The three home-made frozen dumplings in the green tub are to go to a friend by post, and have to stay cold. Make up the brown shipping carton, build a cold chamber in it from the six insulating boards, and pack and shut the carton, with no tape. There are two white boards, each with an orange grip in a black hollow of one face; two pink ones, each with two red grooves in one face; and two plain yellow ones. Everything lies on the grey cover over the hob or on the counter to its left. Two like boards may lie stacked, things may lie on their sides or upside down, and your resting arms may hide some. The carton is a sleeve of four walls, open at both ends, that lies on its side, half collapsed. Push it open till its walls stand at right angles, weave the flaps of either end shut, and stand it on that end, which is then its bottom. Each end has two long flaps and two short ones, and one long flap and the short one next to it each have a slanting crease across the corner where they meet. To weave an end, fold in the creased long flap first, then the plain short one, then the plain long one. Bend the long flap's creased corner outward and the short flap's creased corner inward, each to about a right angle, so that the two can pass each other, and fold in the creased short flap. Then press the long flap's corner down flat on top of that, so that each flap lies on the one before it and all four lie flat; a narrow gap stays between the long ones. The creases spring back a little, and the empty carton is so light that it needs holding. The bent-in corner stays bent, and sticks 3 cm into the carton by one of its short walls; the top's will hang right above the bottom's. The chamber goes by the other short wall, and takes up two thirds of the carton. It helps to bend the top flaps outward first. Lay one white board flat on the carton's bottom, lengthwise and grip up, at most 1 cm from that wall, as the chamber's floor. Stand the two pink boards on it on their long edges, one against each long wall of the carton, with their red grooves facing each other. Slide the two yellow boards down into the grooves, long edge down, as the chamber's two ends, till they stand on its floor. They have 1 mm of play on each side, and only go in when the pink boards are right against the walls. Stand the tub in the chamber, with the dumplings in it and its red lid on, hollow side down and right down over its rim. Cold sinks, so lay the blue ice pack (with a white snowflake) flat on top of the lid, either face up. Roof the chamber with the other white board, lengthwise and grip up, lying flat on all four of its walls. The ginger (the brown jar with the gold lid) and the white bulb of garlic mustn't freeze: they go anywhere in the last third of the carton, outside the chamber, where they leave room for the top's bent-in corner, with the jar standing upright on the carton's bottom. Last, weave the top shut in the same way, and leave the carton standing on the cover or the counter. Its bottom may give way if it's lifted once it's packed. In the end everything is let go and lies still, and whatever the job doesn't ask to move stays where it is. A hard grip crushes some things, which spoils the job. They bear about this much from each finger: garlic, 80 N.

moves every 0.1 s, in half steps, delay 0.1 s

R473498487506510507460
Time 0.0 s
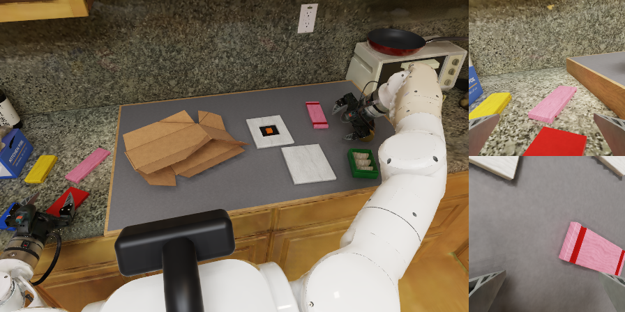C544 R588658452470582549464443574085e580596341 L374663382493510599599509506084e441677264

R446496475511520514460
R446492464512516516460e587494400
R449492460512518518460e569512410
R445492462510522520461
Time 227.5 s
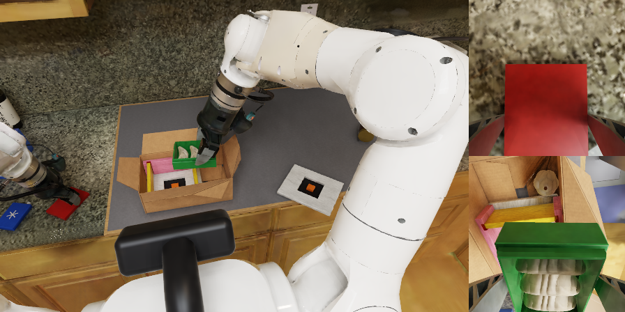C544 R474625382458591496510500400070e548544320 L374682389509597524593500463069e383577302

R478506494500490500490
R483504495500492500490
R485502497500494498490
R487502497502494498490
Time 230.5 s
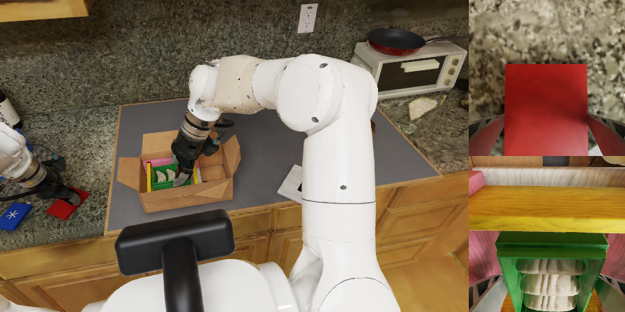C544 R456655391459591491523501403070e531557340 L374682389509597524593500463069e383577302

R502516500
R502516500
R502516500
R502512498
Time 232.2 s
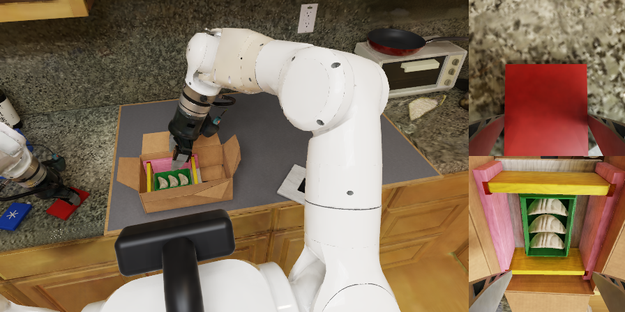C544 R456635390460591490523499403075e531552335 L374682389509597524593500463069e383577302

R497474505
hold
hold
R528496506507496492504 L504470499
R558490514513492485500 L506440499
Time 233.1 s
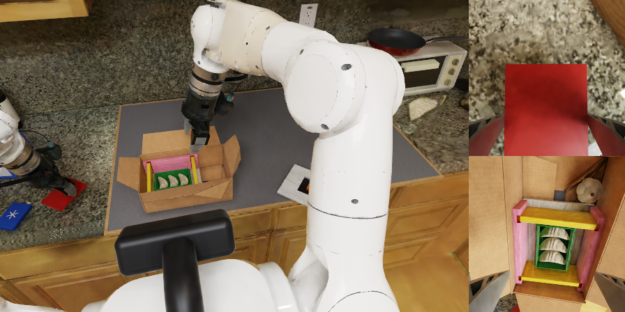C544 R470627395472596499530508405078e532547329 L377668388511597523592499461069e385570298

R569486518515490483500 L532432497502512502490
R570488520515490483500 L532432497500510502490
R569490518515492483500 L534430497500510500490
R569494518515492483500 L532430497502512502490
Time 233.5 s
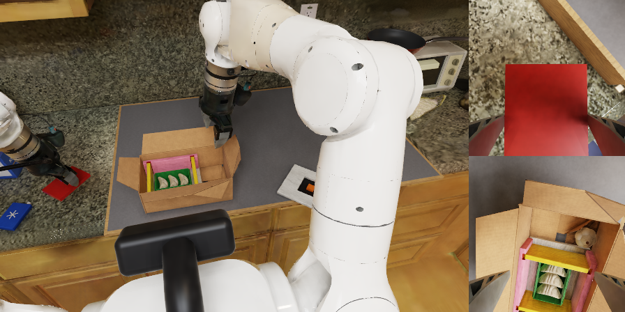C544 R485625399485599508538513409078e533544325 L384655387513597522588499453069e388564295

R569496518517492482500 L532430495502512502490
R569498518517492482500 L534432495500512502490
R569500518515490483500 L540438496500514502490e533464493
R569504518515490483500 L546440496502518502490
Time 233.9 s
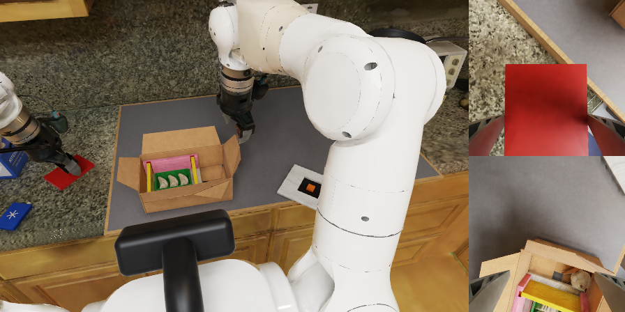C544 R499625403498598519546518413078e535541319 L392642385515597521584499445069e392558293

R569506518515492485500 L548444494502518502490
R569506516515492485500 L553458491500520502490
R569508516515492483500 L563470491500524500490
R566510515515492483500 L565476490500526500490
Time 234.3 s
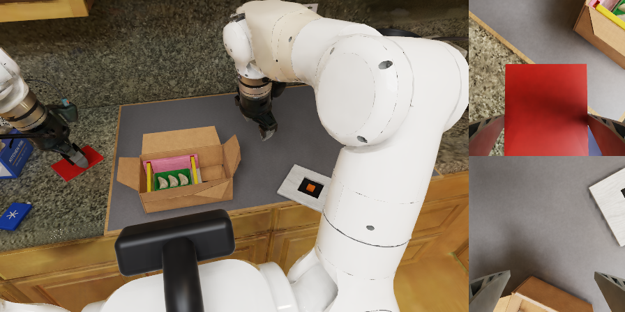C544 R514627407509595530554521418078e537539315 L402633384517597519576499435069e397553292

R567510517515490483500 L563484491502526502490
R569510516515490483500 L564490493502526502490
R567512517515492483500 L563494491500526500490
R566512515515492483500 L565494490500526500490
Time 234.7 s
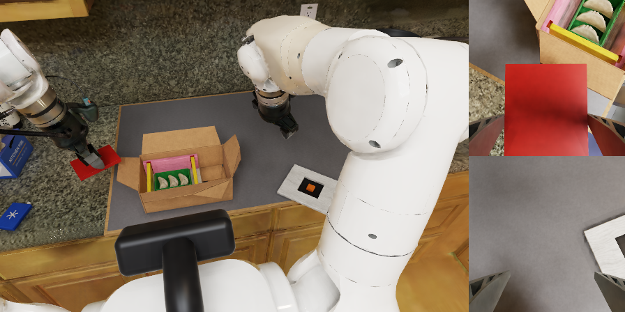C544 R528629411519589541562522424078e538538311 L415631382521597516562500422069e400551292

R568512514515490483500 L567498490500526500490
R566510515515490483500 L567498488500526500490
R566512515515492483500 L569498488500526502490e503502505
R567512517515492483500 L573500487500526502490e502502510
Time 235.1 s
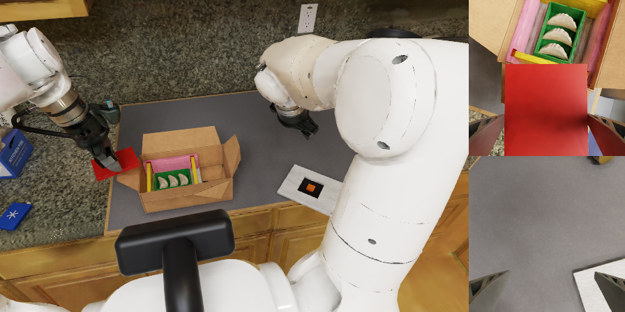C544 R542631415527581552569521431078e540537308 L428631380523597512547500412069e402550293

R566514515513490483500 L579498488500526498490
R566516515513490483500 L575498488500524500490
R566518515513492483500e493502508 L575500486500524500490
R564522515513492483500e491504514 L575500486500526500490
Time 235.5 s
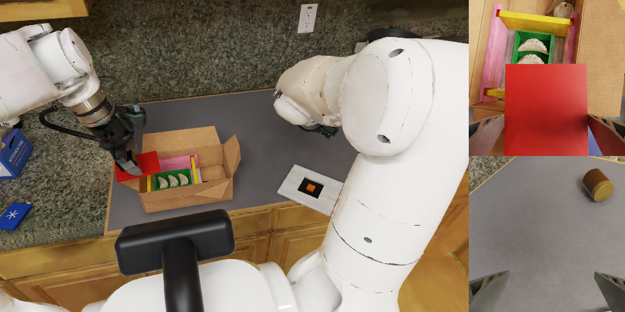C544 R556633419533570563576519438078e540537308 L442631377524597508532500405069e404550295

R564526513512490481500 L545500493500516500490
R564530513513490483500 L518500496e497504505
R564532511513492483500 Le492504500
R540526504506496491500e479510529
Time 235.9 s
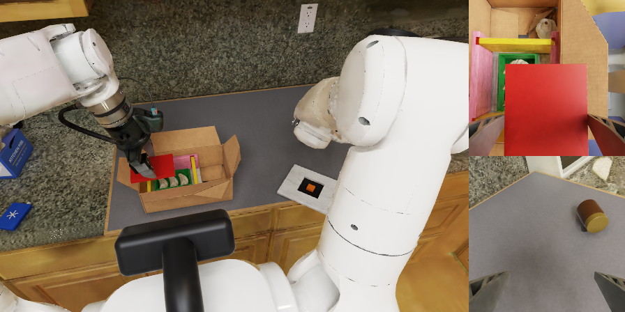C544 R570636424538558573582515445078e540539313 L450631376525597506523500403069e407549297

R536530505504494491500e473514536
R550526516511492483500
R564540511511492483500
R537534502504496491500e487524546
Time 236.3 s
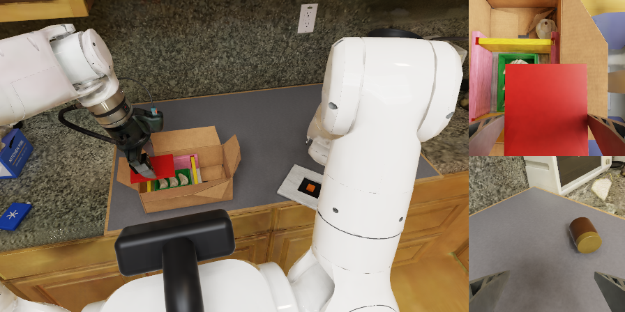C544 R580640426539548579586511451078e537542321 L450631376525597506523500403069e406550297

R540536504505496493500e482530551
R548528516511490483500
R562538512509494484500
R540536504505496493500
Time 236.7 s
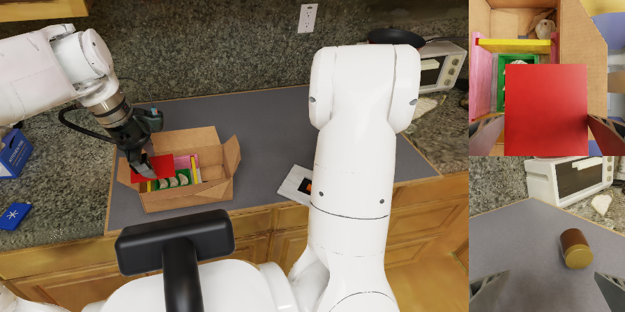C544 R590645429539538584589506455078e537549331 L450631376525597506523500403069e406550297

R534528505505498495500e500538541
R534522507507496492500e494540542
R530522508504496491500
R524518507505496493500
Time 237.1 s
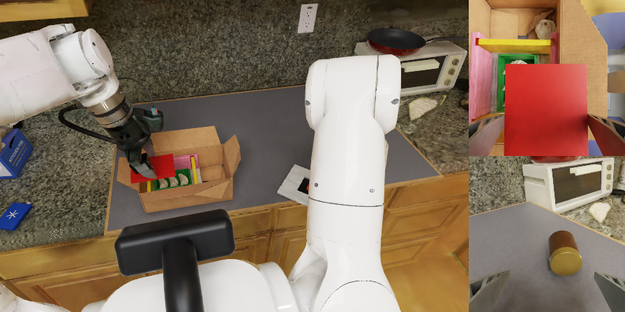C544 R597650430539532586591503458078e539556339 L450631376525597506523500403069e406550297

R523514503503498495500
R520514500502500498500e502522518
R515510503504498497500e497522517
R511510504
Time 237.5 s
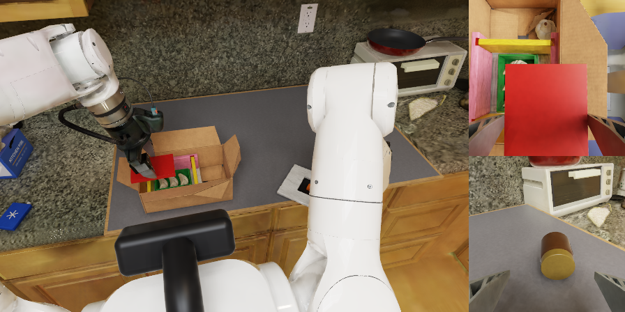C544 R601652431538529588591501459078e541561343 L450631376525597506523500403069e406550297

R511508504502498498500
R515508503504500497500
R513508501
R506508499e494510509
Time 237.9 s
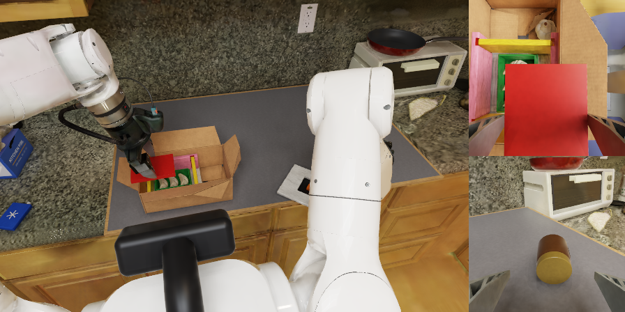C544 R603653432538526589592500461078e542564345 L450631376525597506523500403069e406550297

Re489506506
hold
hold
hold
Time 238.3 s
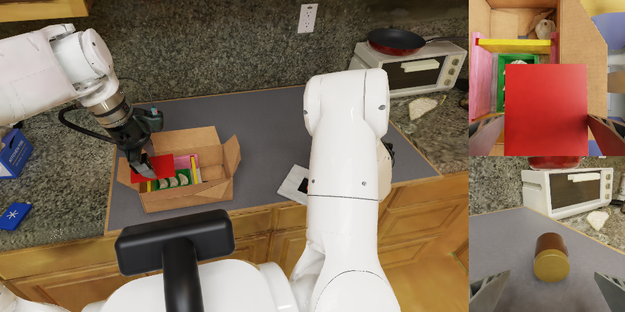C544 R603654432538526589592500460078e542565346 L450631376525597506523500403069e406550298

hold
R510514520 L512510526506500499490
R518530539500498498500 L521520553509502496490
R523538544 L527526562509502496490
R525536542 L523542550507502496490
R523530542e497548525 L519554541506502499490
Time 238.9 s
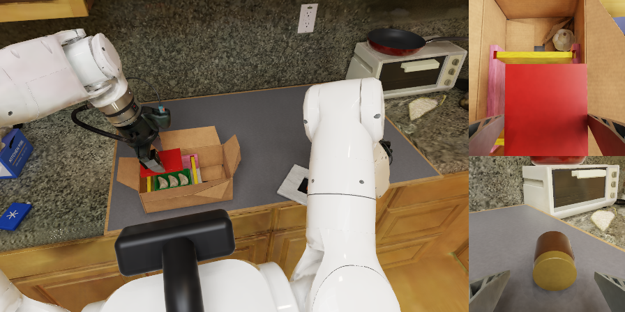C544 R606659439537526589592499461078e543572350 L454635385527595512522505403069e407552303

R516518527e492534518 L509542523
R509512523 L506538507e485522517
R507508525 L503540504e478524513
R511508522 L504544499
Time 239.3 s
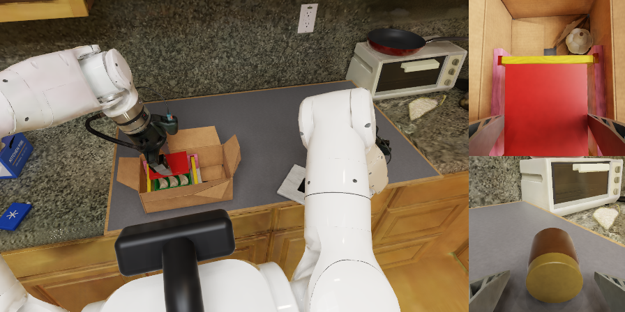C544 R609662445537526589592499461078e543578353 L456643389527595513521508403069e407556308

R510508510 L502526500
R507504503 L500520500
R504502499e491506504 L498520500
Re489506504 L500524498
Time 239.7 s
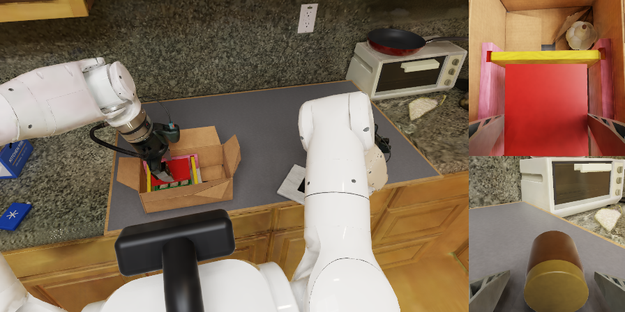C544 R610663448538526589592499461078e543580354 L456649389528595513521507403069e405559309

L498520500
L498518500
L498516500
L498518500
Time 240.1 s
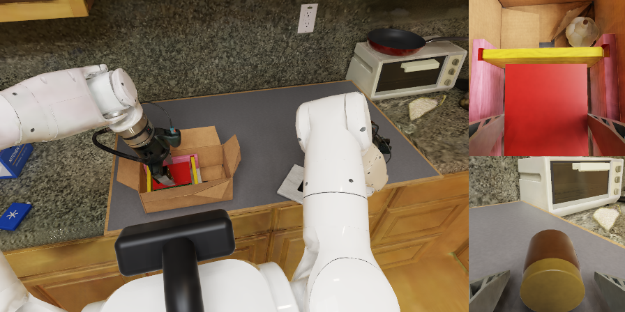C544 R610663447538526589592499461078e542581354 L456652389528595513521507402069e404560310

L498518500
L498512498
L498506498
L496502501
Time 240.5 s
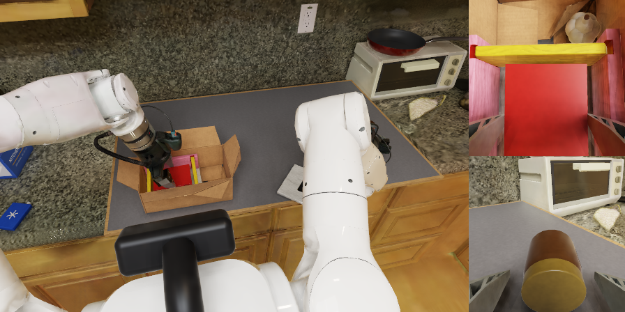C544 R610663448538526589592499461078e542581354 L456654389528595513521507402069e404561311

L496502503
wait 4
L500504500
L500506500
L500508498
L500510498
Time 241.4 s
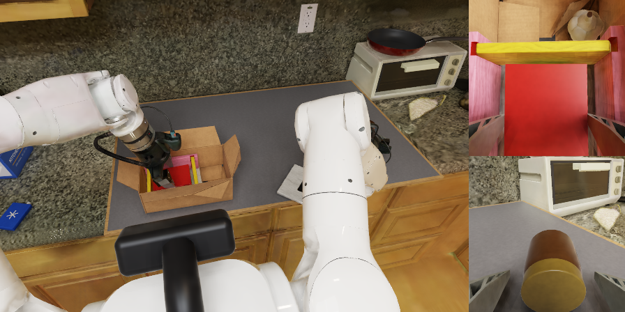C544 R610663448538526589592499461078e542581354 L456655390528595513521507403069e404561311

L502510498
L500500500
L500500500
hold
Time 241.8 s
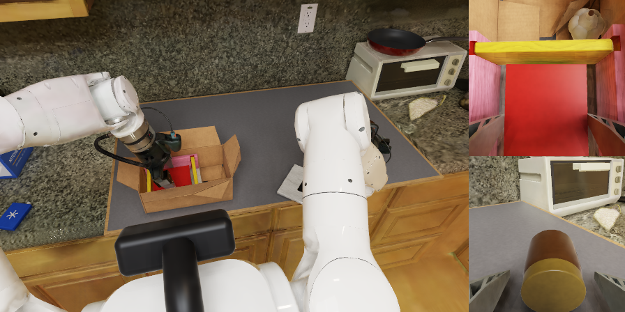C544 R610663448538526589592499461078e542581354 L456656390528595513521507403069e404561311

hold
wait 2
L502500502
L507500505
L508500507
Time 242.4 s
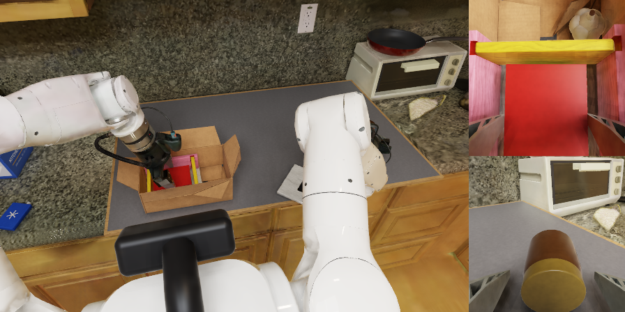C544 R610663448538526589592499461078e542581354 L456656390528595513521507403069e404561312

L508500511
L508502507492500502490
L505504503483502506490
L503506504489502504490
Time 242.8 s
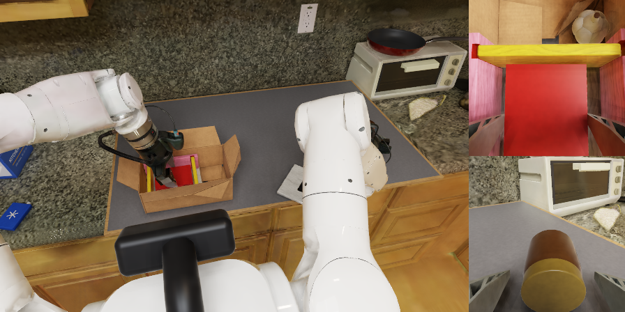C544 R610663448538526589592499461078e542581354 L457656391527596509521503402069e407562314

L501506504
L500506500
L500506500
L500508500
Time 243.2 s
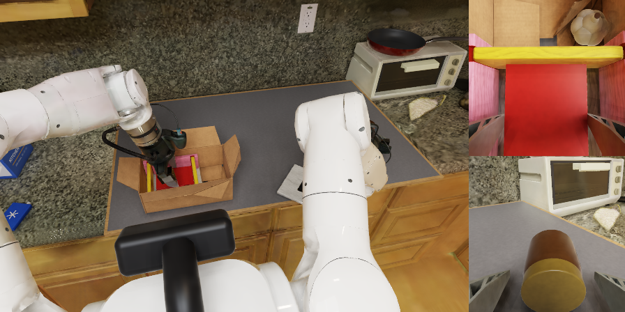C544 R610663448538526589592499461078e542581354 L457657391525597506520500402069e410563317

L500510498
L500500500
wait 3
R500500500500500500460 L500502500500500500514
R500500500500500500460 L500502500500500500508
R500500500500500500460 L500474500500500500506
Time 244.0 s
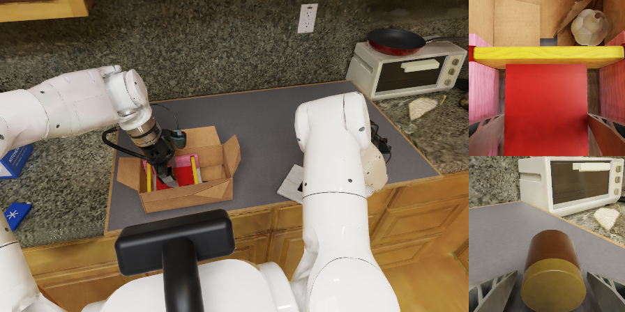C544 R610663448538526589592499461057e542581354 L457657392526597506520500402074e410563317

R500500500500500500460 L500446500
R500500500500500500460 L501424504
R500500500500500500460 L501422504
L503430505
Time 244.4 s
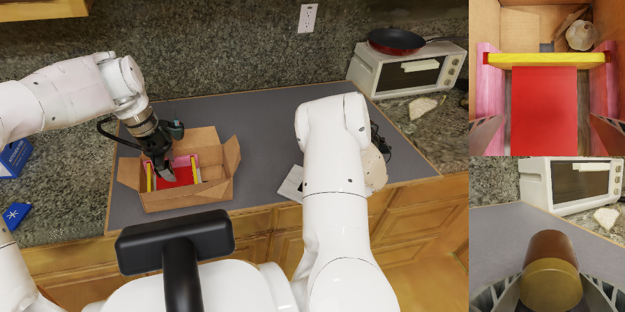C544 R610663447538526589592499461049e542581354 L457648391525597505520499402077e411560315

L503454505e499494494
L503462504e497498496
Re488506502 L504462499
Re487506505 L500464502
